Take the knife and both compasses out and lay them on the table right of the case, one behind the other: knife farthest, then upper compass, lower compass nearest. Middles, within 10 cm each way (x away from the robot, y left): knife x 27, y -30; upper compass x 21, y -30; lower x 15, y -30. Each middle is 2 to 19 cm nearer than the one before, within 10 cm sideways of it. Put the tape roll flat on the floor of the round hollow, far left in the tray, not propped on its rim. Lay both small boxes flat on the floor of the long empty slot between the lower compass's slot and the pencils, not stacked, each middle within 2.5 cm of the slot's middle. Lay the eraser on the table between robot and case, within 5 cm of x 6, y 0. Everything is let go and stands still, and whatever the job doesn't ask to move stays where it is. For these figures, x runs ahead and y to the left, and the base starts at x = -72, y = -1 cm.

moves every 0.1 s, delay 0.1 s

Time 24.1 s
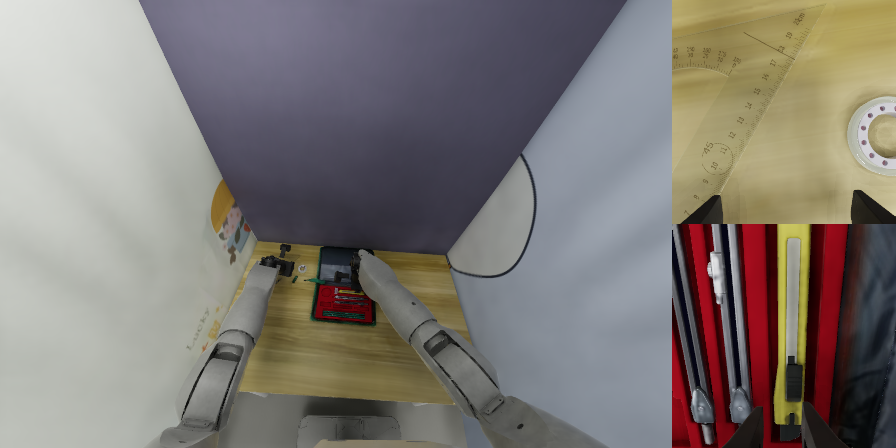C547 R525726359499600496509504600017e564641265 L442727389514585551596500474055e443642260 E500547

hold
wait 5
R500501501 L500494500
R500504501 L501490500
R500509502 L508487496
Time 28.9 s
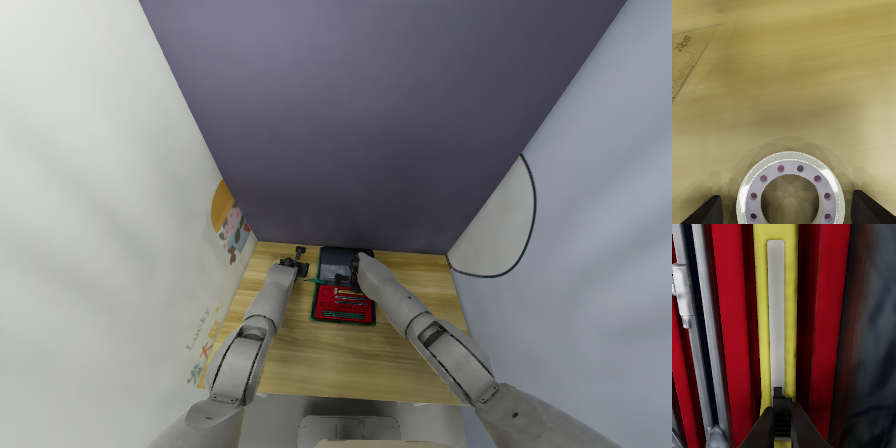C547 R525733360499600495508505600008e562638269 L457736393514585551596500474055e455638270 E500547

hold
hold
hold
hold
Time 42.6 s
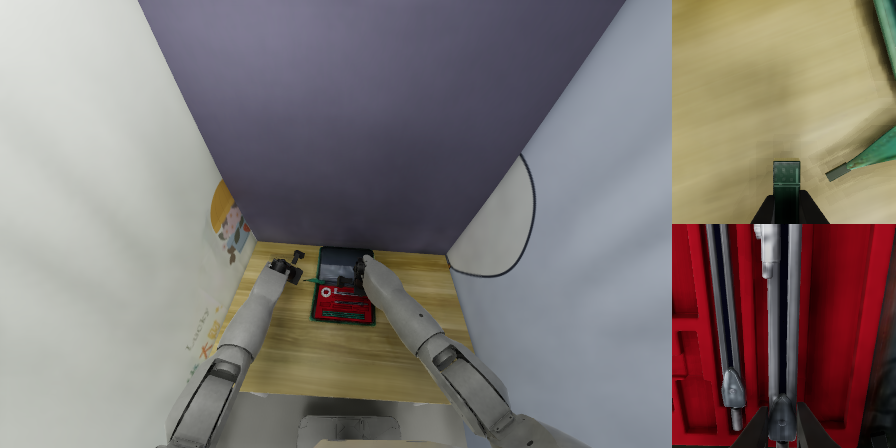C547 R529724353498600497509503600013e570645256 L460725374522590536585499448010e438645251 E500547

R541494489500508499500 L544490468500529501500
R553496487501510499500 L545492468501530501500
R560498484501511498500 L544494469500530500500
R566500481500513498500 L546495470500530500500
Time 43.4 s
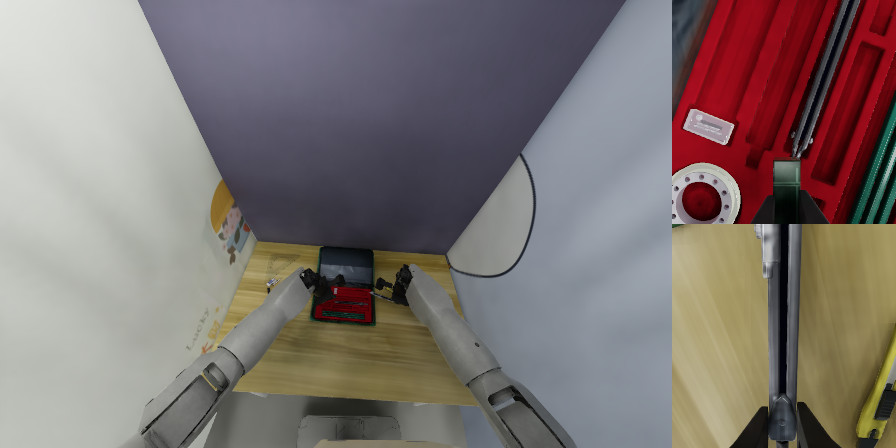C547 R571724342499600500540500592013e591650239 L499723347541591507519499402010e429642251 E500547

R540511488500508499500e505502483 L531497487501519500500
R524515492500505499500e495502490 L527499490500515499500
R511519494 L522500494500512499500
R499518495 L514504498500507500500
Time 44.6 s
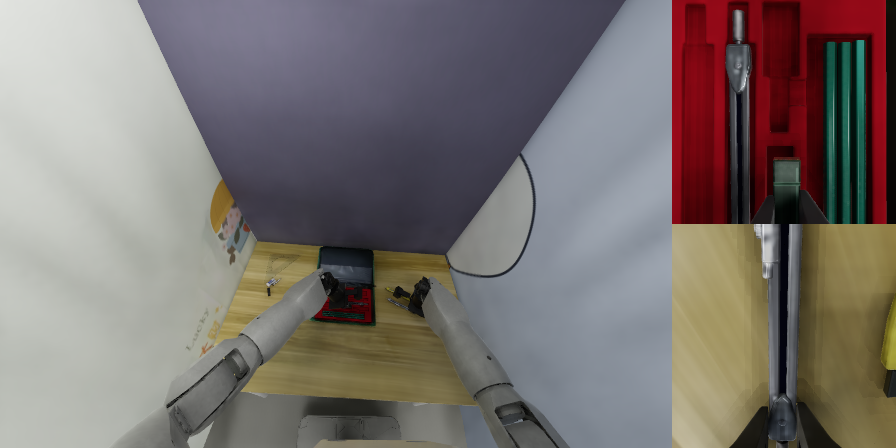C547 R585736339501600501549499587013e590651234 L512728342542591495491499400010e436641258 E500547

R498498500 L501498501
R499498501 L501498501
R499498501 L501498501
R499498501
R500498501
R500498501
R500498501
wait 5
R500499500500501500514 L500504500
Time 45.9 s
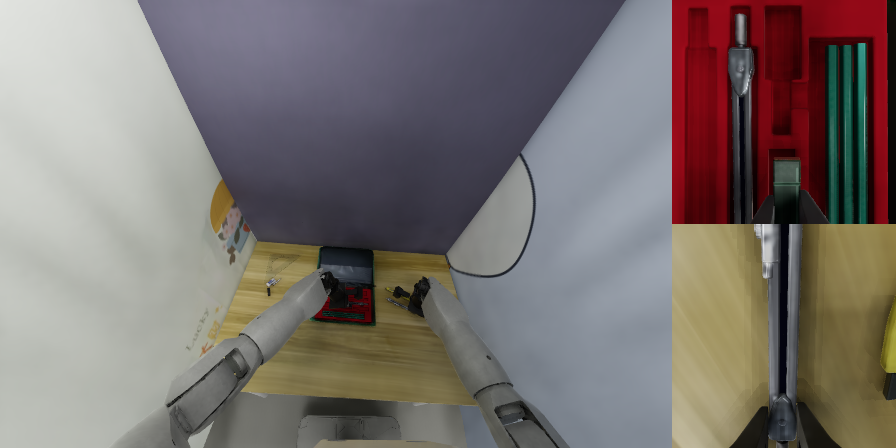C547 R585735339501600501548499588013e590651234 L513728342542591496491499400010e436641258 E500547

R500499500500501500514 L499510501
R500499500500500501511 L499511501
L500508500
L501504501
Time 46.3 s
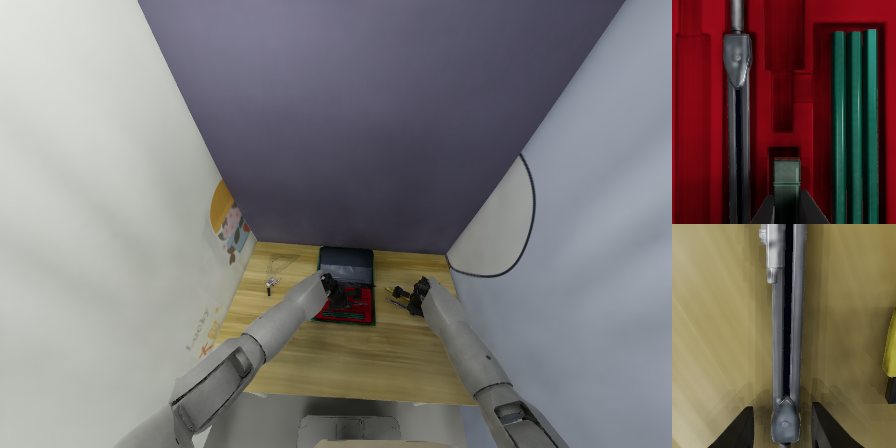C547 R584735339500600501548499588026e590651234 L512732342542591495491499400010e438642258 E500547

L501502501
hold
hold
hold
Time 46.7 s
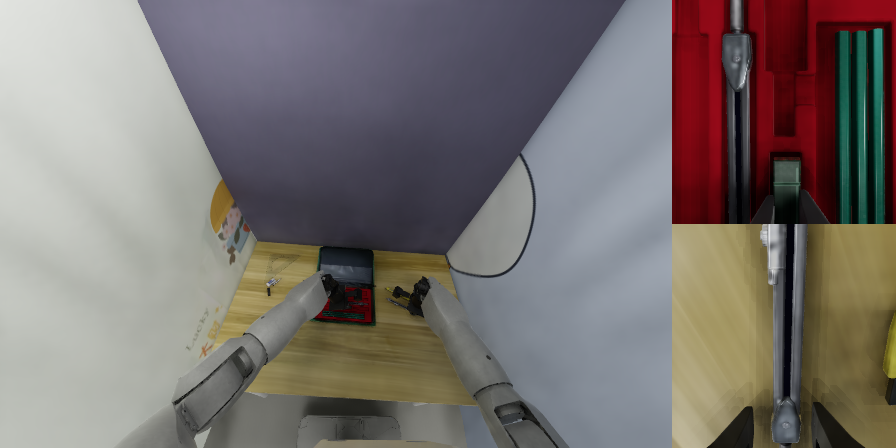C547 R584735339500600501548499588026e590651234 L512732343542591495491499400010e439642258 E500547

hold
R500496499 L500499500500500500509
R500493499 L500499500500500501509
R500487500 L500498500500500500507
R499482500
R495478499500499499489
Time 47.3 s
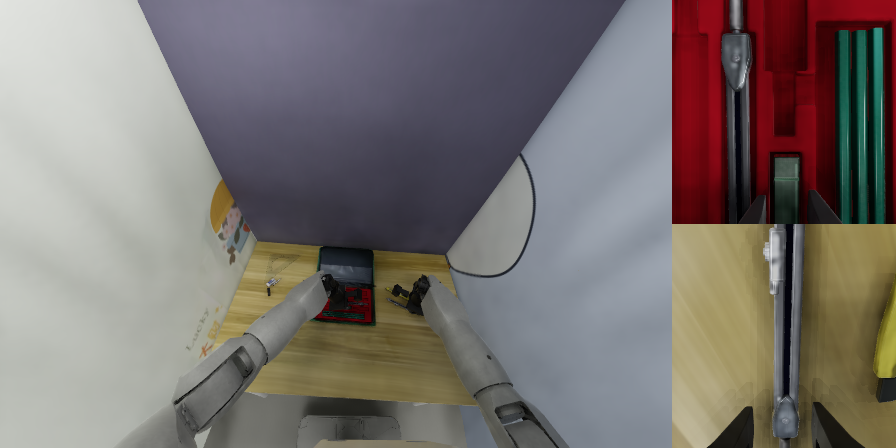C547 R582731340499600501548499588026e590651234 L512733343542591495491499400018e439642258 E500547

R491477499500497499489
R477481499499494500493 L499494500
R468484501499493500500e488501502 L499488500
R462488502499492500500e482501505 L492482501501495500505
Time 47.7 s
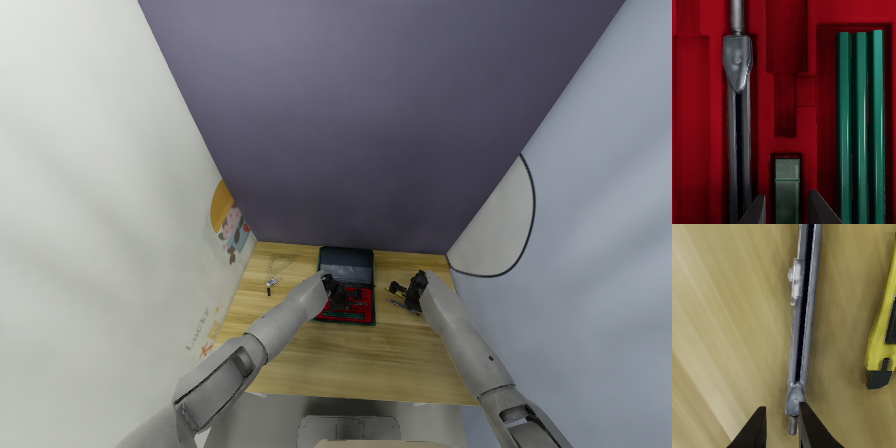C547 R577725339501600499542500591014e590651234 L514731343542591496490500400018e437642257 E500547

R457489506500492501500 L483478502501490500505
R453490506500491502500 L466483502501482500500
R456492506500491501500 L457491499500477500500
R458494505499492501500 L447498496500472499500
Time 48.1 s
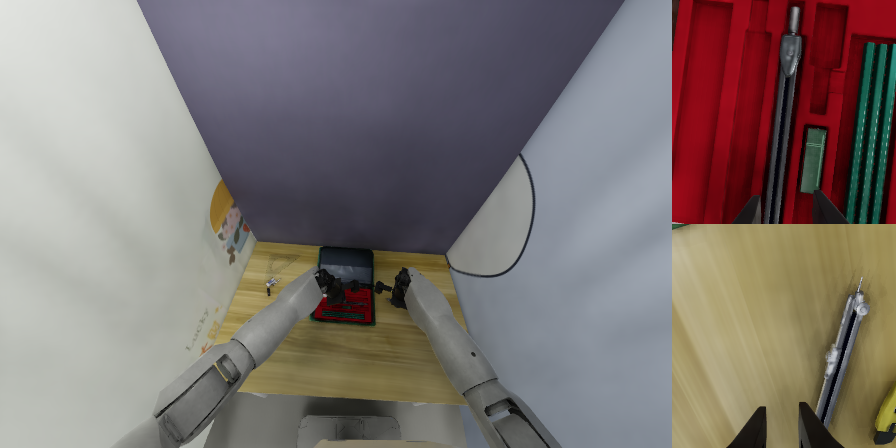C547 R560722341500600499532501595014e584651237 L504721347543590509514503401022e430643251 E500547

R459495505499492501500 L443500495500468499500
R458496505499492501500 L441501495500466498500
R458497505499491500500 L445502494500466498500
R460498505499492500500 L446503495500466498500
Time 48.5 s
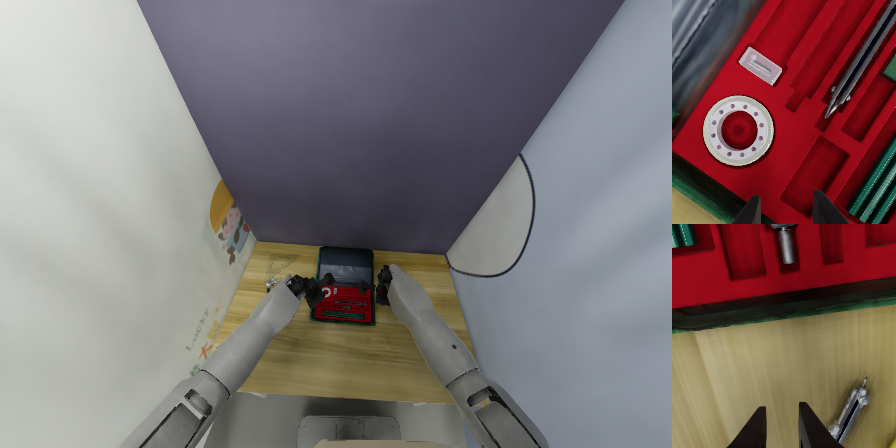C547 R545721342500600498520502598014e578651242 L479720350535589530558505419022e425646235 E500547

R463498505499493501500 L449504495500466497500
R469499505500494501500 L454504495500467497500
R474501504500495500500 L457504496500467497500
R481504503499496500500 L458504498501467496500
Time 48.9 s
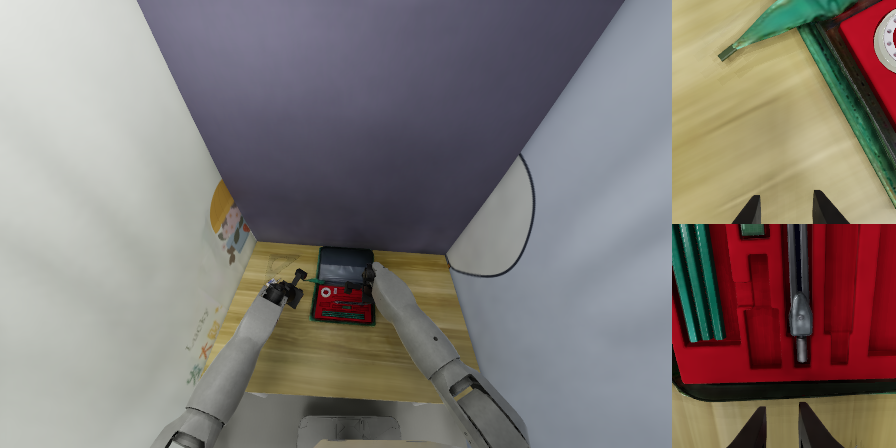C547 R533722344500600496512504599014e572650246 L455720352516587546590506457022e433651222 E500547

R485505504500497501500 L458503500502467496500
R492505506 L463504501501470496500
R496505504e499496507 L467504502501472496500
R497505502e501496506 L473505504501476496500
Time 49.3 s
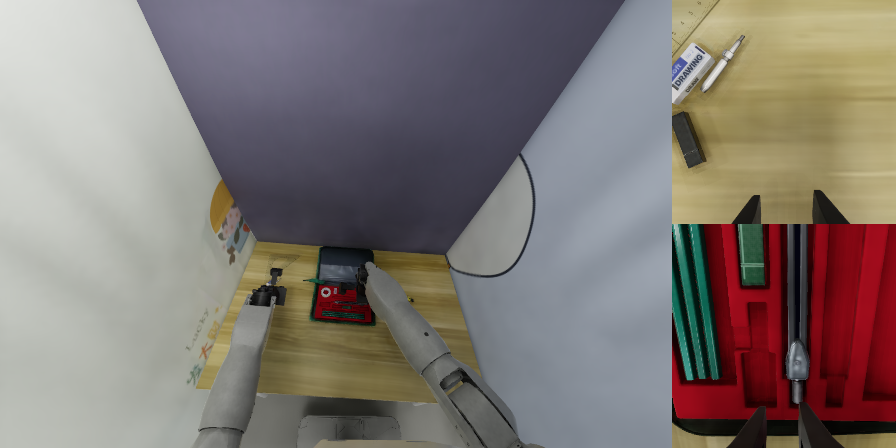C547 R528724345499600496509504599014e568649248 L435720353496585552600504500022e449655219 E500547

R500503503 L478503507501480497500
R502501503 L484501509501485497500
L486501509502487498500
L490503509502491498500
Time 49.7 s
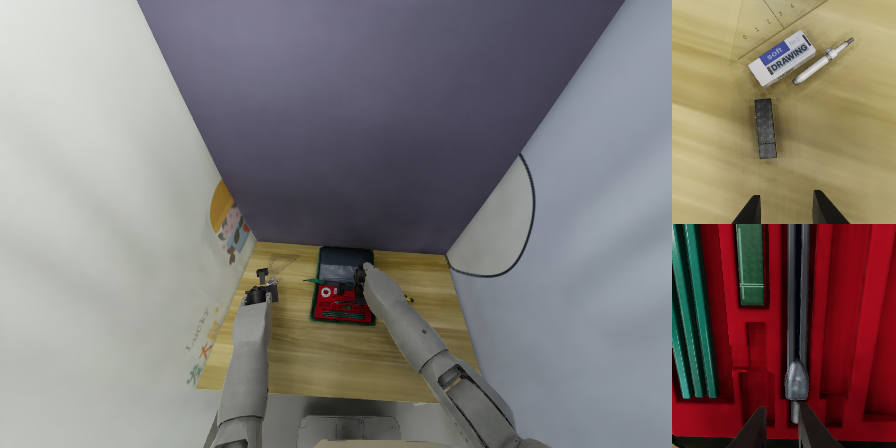C547 R527726345499600496508504600014e568648249 L425722355486585551597502525022e460655224 E500547

L494506508501495499500
L498506507
L499504507
L499503505
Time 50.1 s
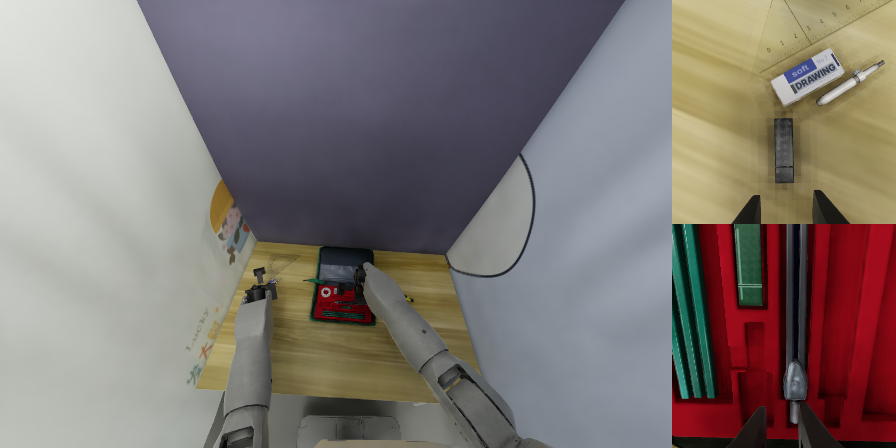C547 R527725345499600496508504600014e568648249 L424725357484585550596501529022e462655228 E500547

L498501503e491498502
L498499502e491499500
L497498501
L495498499
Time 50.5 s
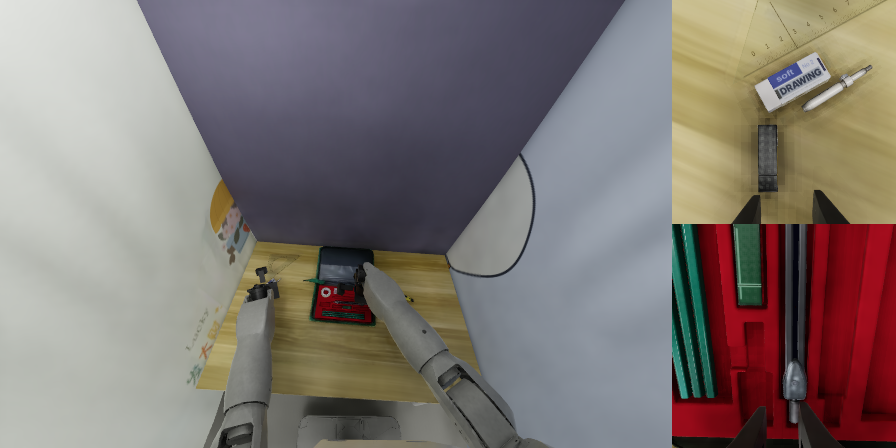C547 R527725345499600496508504600014e568648249 L425726358485585551596500529022e461654229 E500547

L497499499
L498499500
L498498500
hold
hold
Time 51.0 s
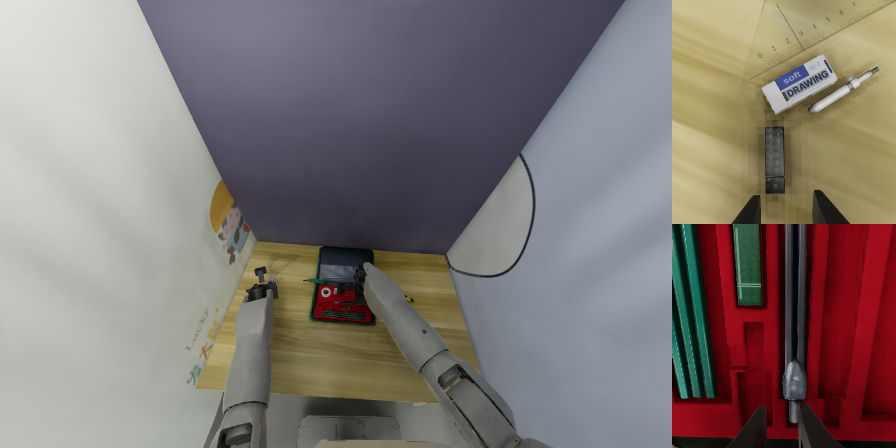C547 R527726345499600496508504600014e568648249 L424725358485585551596500529022e460654229 E500547

hold
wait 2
R500503500 L499503502500499499500
R501506500499500499500 L498508503
R503511500 L497515505499499499500
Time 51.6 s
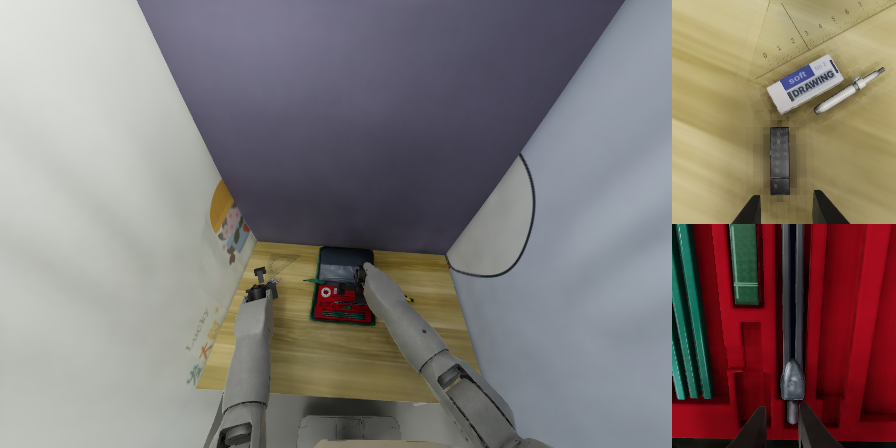C547 R529727345500600496509504600014e568648250 L423728358484585550595500530022e460654230 E500547

R503513502 L496516509
R500512501 L496513509
R498509500 L496510508
R497505500 L499508505
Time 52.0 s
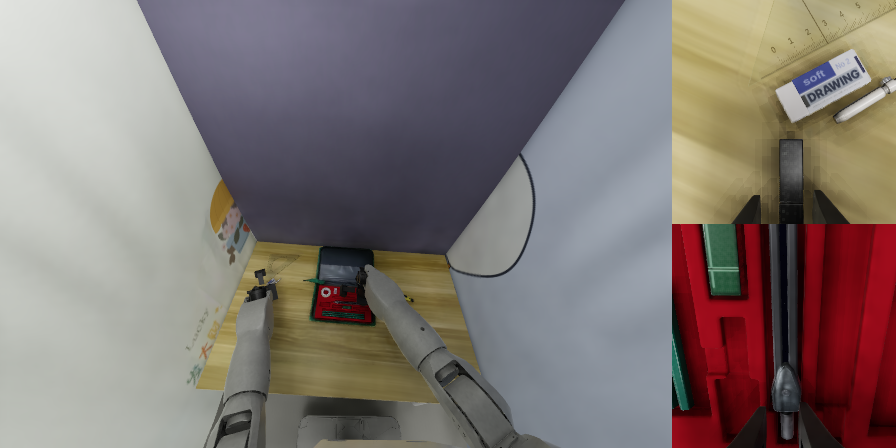C547 R530733346501600495509505599014e567647251 L421734360484585550595500531022e459653234 E500547

R498503501 L500505504
R498503500 L501502503
R498502499 L500500503e493498502
R498502499 L501499503e494498501
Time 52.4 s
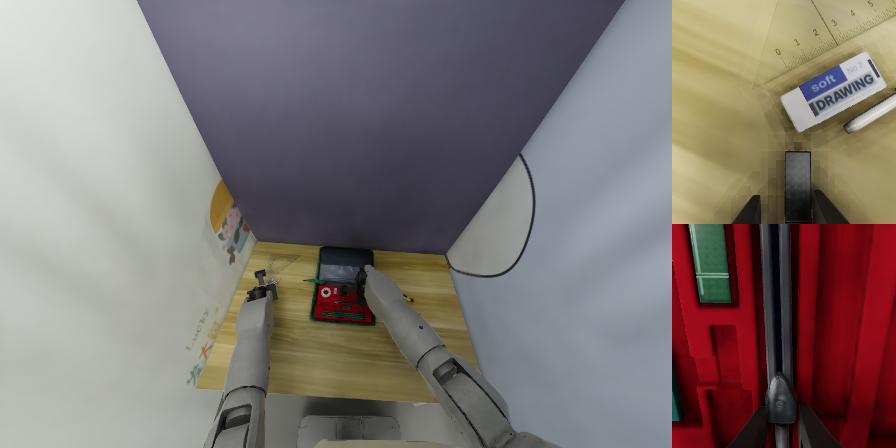C547 R530733347500600495509505599014e566647252 L422736361485585550595499531022e458653236 E500547

R498501499 L499499502
R498501499
R498501499 L500498501
R498501499 L501498501
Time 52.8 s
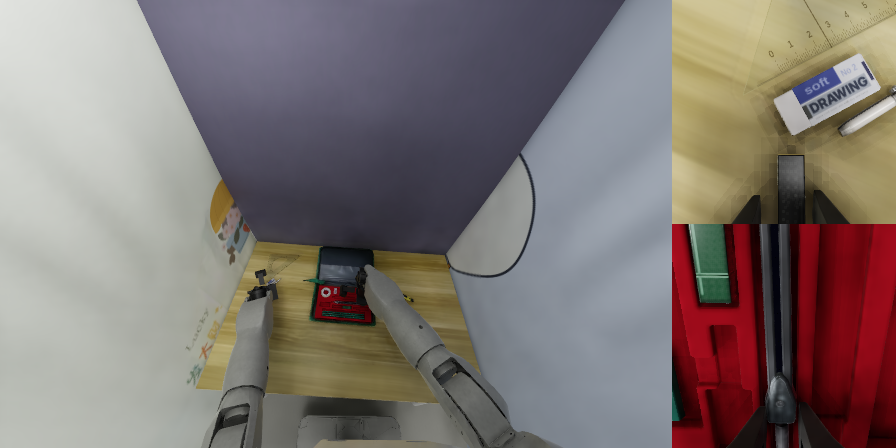C547 R530733347500600495509505599014e566647252 L421736362485585550595499530022e457653236 E500547

R498501499 L501498501
R498501499 L501498501
L501498501
L500498501
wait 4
R499500500501500500494 L500499500500499500486
R499500500501500500494 L500499500500499500486
R499500500501500500495 L501499500500500500493
hold
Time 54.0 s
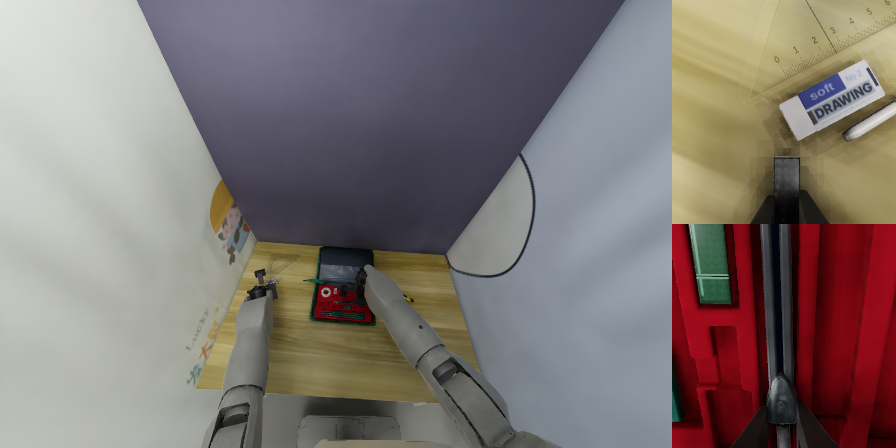C547 R530733347500600495509505599012e566647252 L421736362484585550595500531010e457653236 E500547

hold
R499500500500500500505
hold
hold
hold
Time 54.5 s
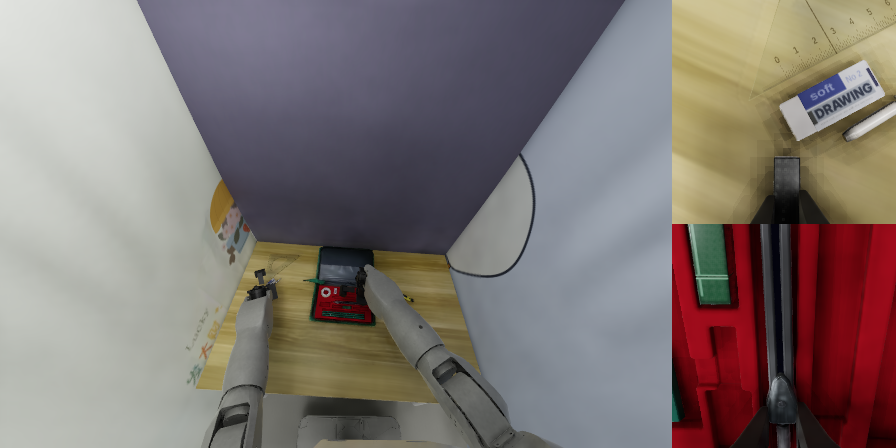C547 R530733347500600495509505599012e566647252 L421736362484585550595500531010e457653236 E500547

hold
R500496501 L500494499
R500492503 L500489499
R501485503 L506480499500504500500
R503479501 L511476496500507500500
R505477500 L523480491500516500500
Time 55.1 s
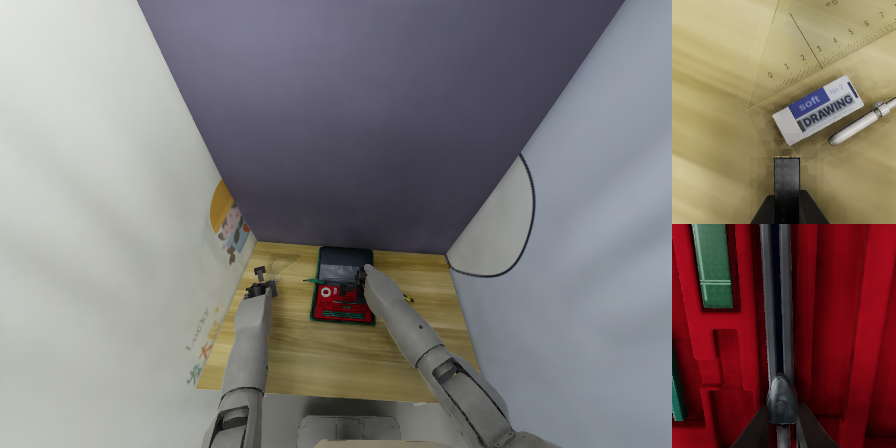C547 R528729348499600496509504600012e567647252 L424729363487585551597499526010e454653233 E500547

R512482497500502499500 L529485488499522501500
R523490490500504499500 L534490483499529502500
R528494484499506499500 L536492483500532502500
R537497479499508499500 L540494483500535502500e442488487
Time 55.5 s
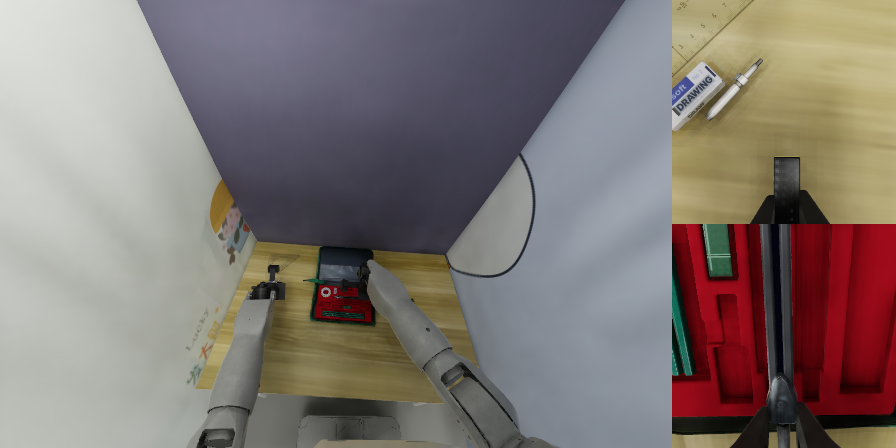C547 R533724346499600498513502599012e572649248 L442724358509585552599498488010e443653225 E500547

R543497479499508499500 L539494484500535503500e444485497
R547497477500509499500 L541494486500537502500e448482507
R549499475499510499500 L544493488501538502500e455481516
R550500474499510499500 L541490493502537502500
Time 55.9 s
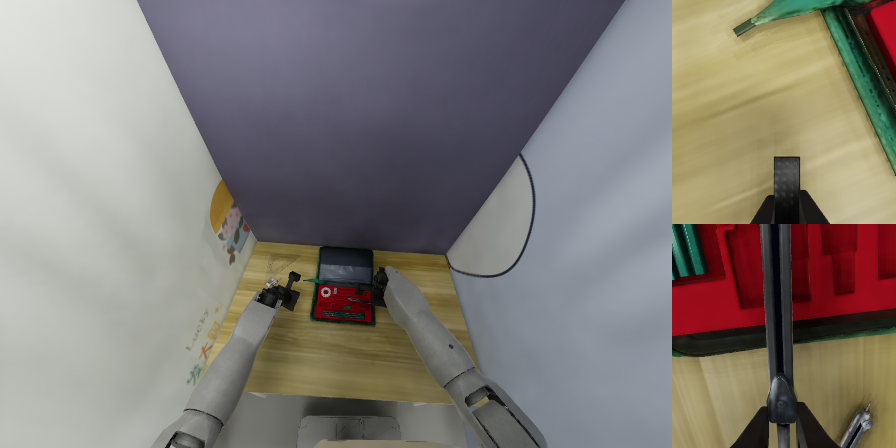C547 R550723340500600500525500597012e582651238 L462725349533585541581497441010e426648226 E500547

R549500473499510499500 L539490496502534502500
R549501474500510500500 L540491498502533501500
R547502474500510500500 L542493497502534501500
R544505475500509499500 L542495498501531501500
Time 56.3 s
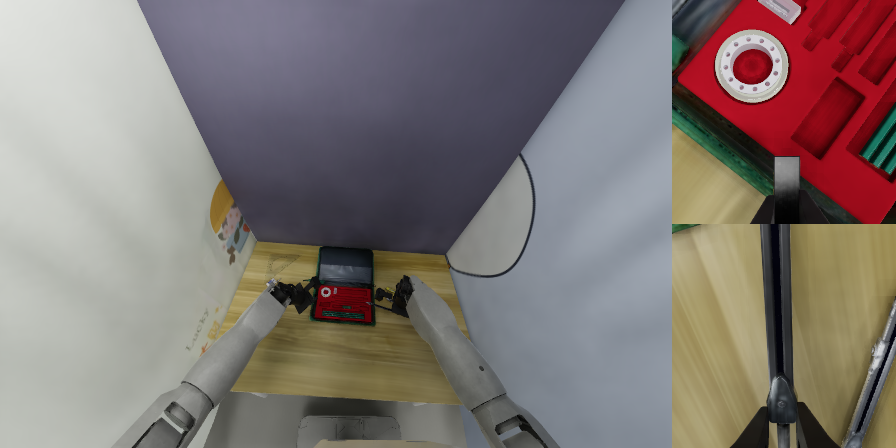C547 R569724331499600500539500592012e590652227 L481723344548585521542499409010e419643237 E500547

R539506477500508499500 L538495500501528501500
R529510482499507500500e499501480 L533495503502523500500
R523514486499505500500e492502485 L531496502502521499500
R511515492 L526499501501516499500
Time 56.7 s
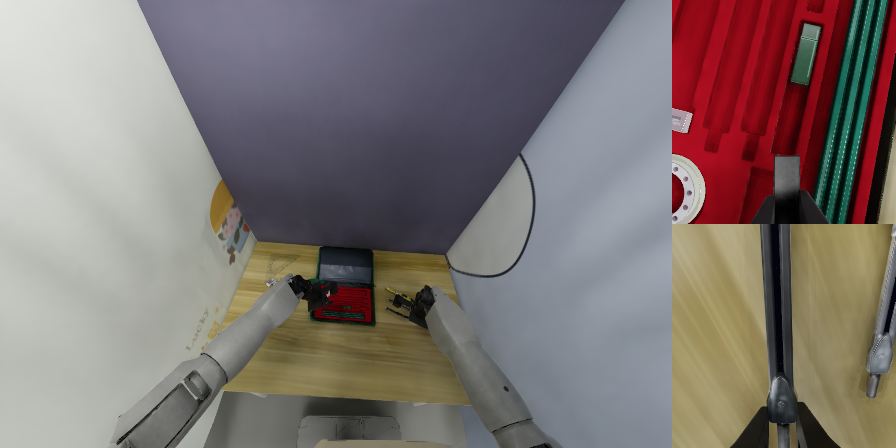C547 R585727326502600502549497587012e593653219 L495723343553585504507500400010e422640248 E500547

R497517491 L521502501500513500500
R494514494 L515504503500509500500
R497510496 L511505505500506500500
R498506498 L506505504
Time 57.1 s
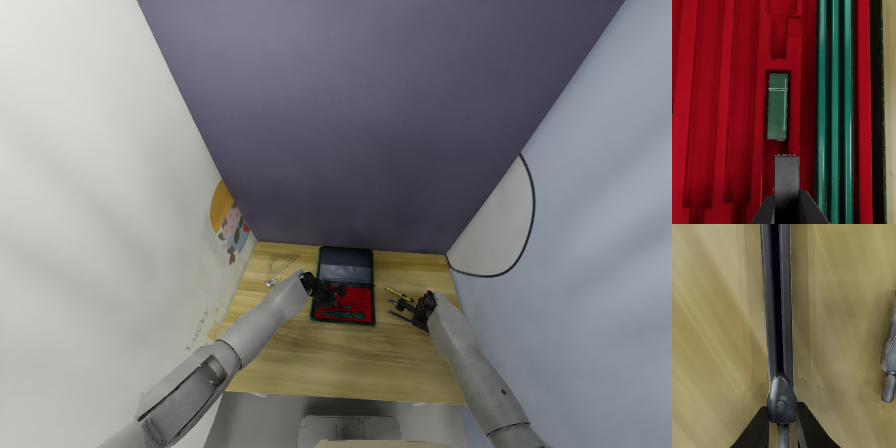C547 R584734324501600501548498588012e590654218 L501726343553585496493500400010e426640254 E500547

R498503499e491501500 L503506503
R498501499e491501500 L501504502
R497500499 L501502502
R498499498 L501500501
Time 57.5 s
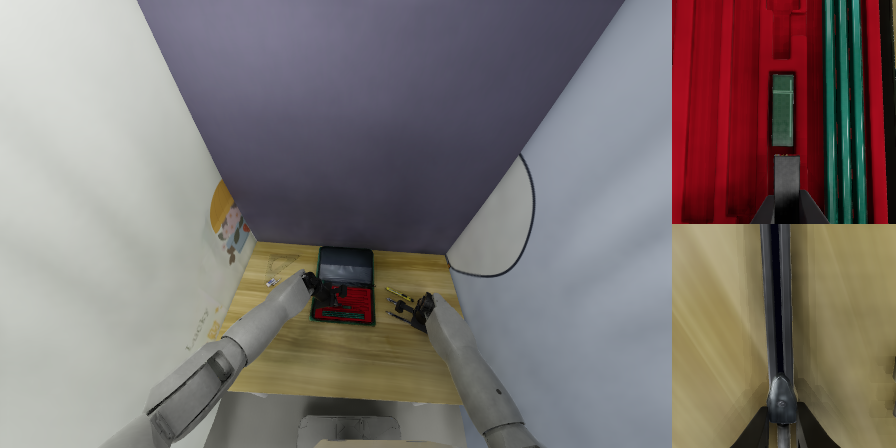C547 R584736324501600501548498588012e588654219 L501728343553585495492499400010e429640256 E500547

R499498498 L502499501
R499498498 L501498501
R499498498 L501498501
R499498498
R499498499 L501498501
R500498500 L501499500
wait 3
